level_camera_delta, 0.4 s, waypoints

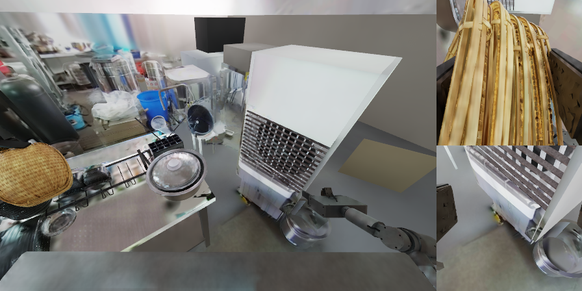R 434 594 352, -1 63 78, 100 1 1, 78. L -614 333 345, 99 14 6, 14 -99 5, 43. Base. Camera 655, 0 66 75, 100 -1 0

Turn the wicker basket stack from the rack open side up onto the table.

R500500500 L500500500500500500457 B488494523
